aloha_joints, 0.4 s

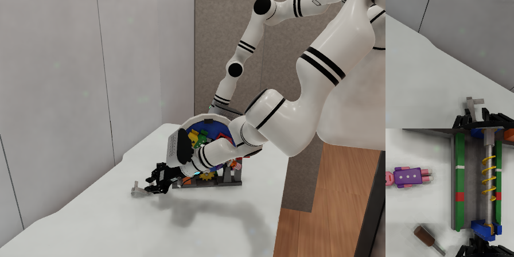R joints 77 86 -26 62 -35 6 261, 433 -202 18, 31 14 -94, 86 39 34, 14. L joints -40 -114 -24 -62 -154 -53 -143, 484 109 52, 82 -4 -57, 29 -84 46, 24. Camera 117 763 515, 32 -88 -37, -94 -34 0
[-0.699, -1.995, -0.425, -1.085, -2.694, -0.922, -2.497, 0.39, 1.341, 1.499, -0.458, 1.074, -0.615, 0.108, 4.554, 0.23]

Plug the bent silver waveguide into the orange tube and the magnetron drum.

[-0.706, -2.011, -0.438, -1.058, -2.704, -0.896, -2.513, 0.37, 1.341, 1.499, -0.458, 1.074, -0.615, 0.108, 4.554, 0.00]
